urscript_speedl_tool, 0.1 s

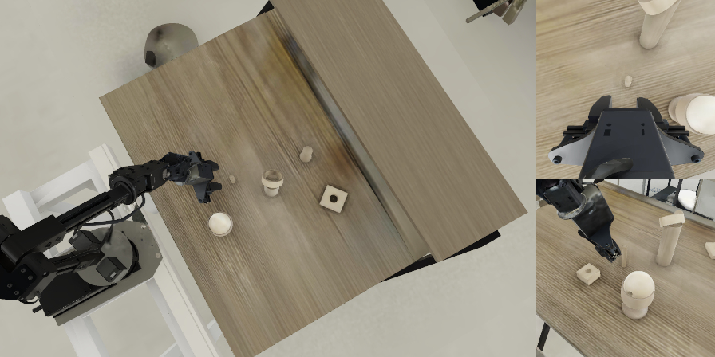R -110 869 157, 42 90 9, 22 0 -98, 32. Camera 930, 0 98 18, 100 0 0

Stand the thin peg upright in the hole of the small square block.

speedl(in_tool([-0.029, 0.013, 0.016, -0.04, 0.16, 0.03]), a=5)
rq_move(123)
